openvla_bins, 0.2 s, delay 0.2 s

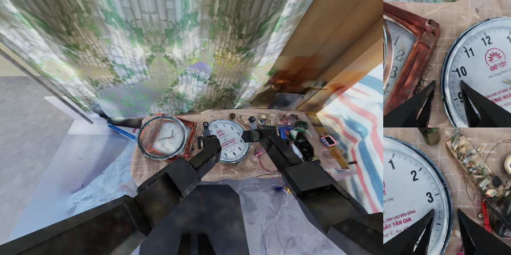R 336 55 745, -6 12 99, 99 -10 7, 45. L 77 78 719, -6 2 100, 99 -9 6, 49. Base. Camera 700, 1 -51 -86

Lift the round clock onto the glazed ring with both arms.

128 128 128 128 128 128 118 127 133 132 122 131 129 125 128 128 128
